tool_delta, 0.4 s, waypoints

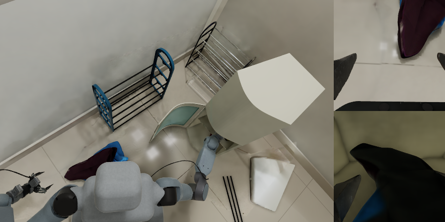R 801 1482 538, 75 22 63, 64 0 -77, 92. L -468 1632 124, 55 67 50, 67 0 -74, 100. Camera 1804, 18 91 37, 98 -19 0

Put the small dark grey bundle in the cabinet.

R515499464502503500501 L500500500500500500501
